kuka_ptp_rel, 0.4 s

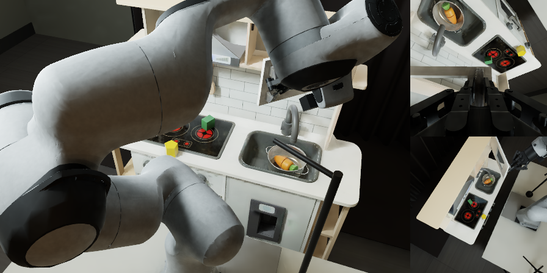R joints -32 -55 -11 -150 31 101 48, 298 -102 389, 49 42 -76, -68 73 -3, 13. Camera -378 -174 822, 71 26 -66, 35 -94 0

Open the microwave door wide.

PTP_REL {A1 10.07, A2 16.14, A3 -16.39, A4 16.69, A5 -8.80, A6 -13.90, A7 -22.14}
GRIP(0.4)
